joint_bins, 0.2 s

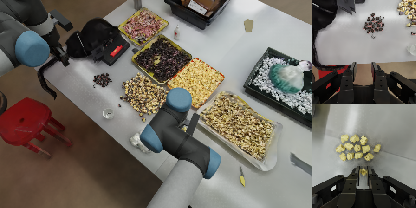R joints -176 -32 51 -108 -90 80, 816 -54 25, 0 0 -100, -97 -25 1, 13. L joints -177 -56 65 -99 -90 6, 717 422 213, 0 0 -100, -6 -100 0, 30. Camera 561 -177 822, 35 29 -89, 64 -77 0

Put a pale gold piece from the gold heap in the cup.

130 119 134 130 128 130 0 128 128 128 128 128 128 90
